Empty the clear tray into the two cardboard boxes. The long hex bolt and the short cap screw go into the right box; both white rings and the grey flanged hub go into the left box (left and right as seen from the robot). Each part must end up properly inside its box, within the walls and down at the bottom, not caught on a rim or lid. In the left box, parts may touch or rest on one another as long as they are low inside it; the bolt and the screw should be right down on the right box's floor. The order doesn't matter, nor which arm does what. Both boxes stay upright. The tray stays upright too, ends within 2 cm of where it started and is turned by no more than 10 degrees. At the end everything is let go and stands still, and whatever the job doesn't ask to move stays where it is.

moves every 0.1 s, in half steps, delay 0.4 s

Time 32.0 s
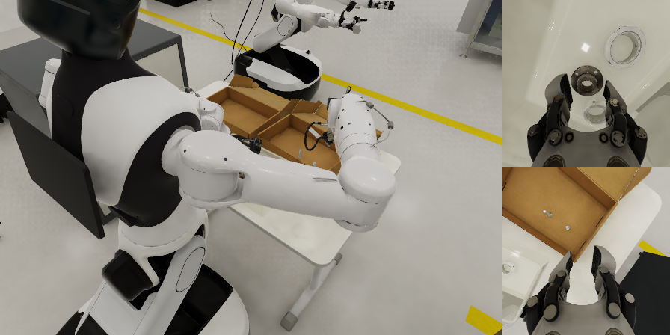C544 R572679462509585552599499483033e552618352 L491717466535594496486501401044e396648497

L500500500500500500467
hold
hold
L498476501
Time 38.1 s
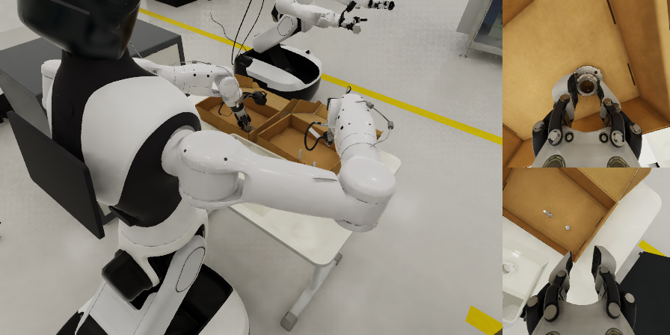C544 R572679462509585552599499483033e552618352 L498717536533594513536500407034e407637500

L500498500500500500532
L499470494500500500528
L499442487500500500510
L503416461502506499500
L503408438501512497500
L502426427499514498500
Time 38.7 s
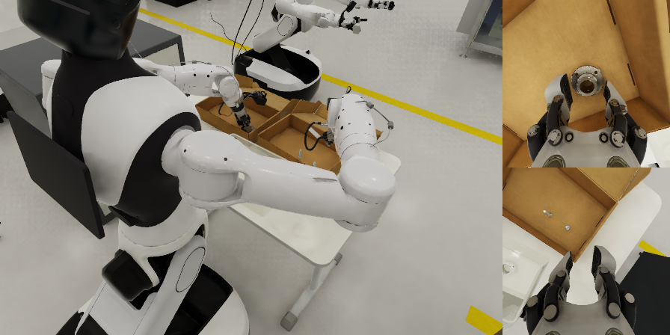C544 R572679462509585552599499483033e552618352 L498716536532594513536501407063e406635501

L500448433499512498500
L499460431500512500500
L500472452500508500500
L499476450500510500500
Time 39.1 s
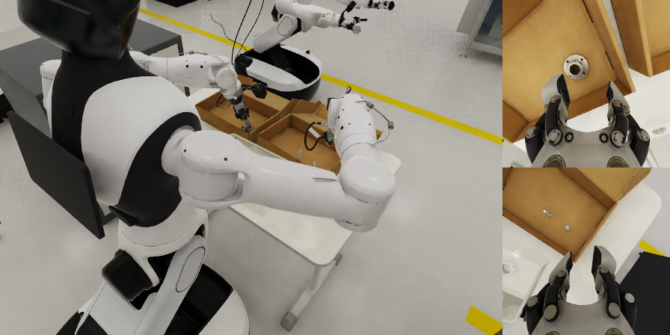C544 R572679462509585552599499483033e552618352 L498702528533594512532501405064e401632503

L495480440500512500500
L497476428499514498500
L497482451500510500500
L496488449500510500500
